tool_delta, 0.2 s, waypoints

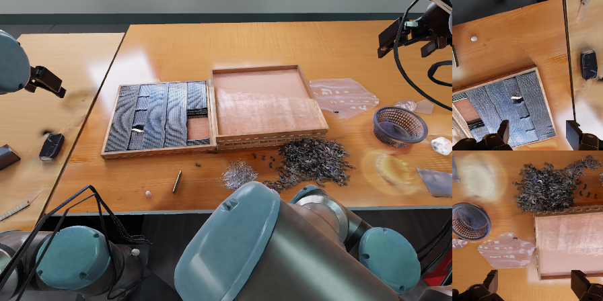R 376 304 487, 2 87 49, -100 2 1, 87. L -425 375 459, 4 92 39, -98 -4 21, 71. Camera 728, -1 80 60, 100 1 0

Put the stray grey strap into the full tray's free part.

L585555552506513523486
